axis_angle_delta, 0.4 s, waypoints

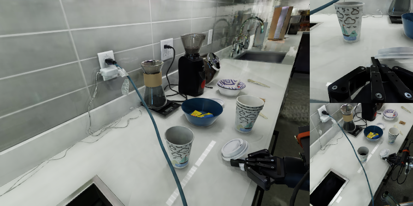R 409 212 29, 51 80 -31, 84 -54 -2, 2. Camera 99 425 418, 88 4 -48, 1 -100 -7

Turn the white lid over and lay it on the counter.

position: 1.4 -0.5 0.1; rotation: 0.17 -0.51 -0.84 1.9; gripper: 0.0
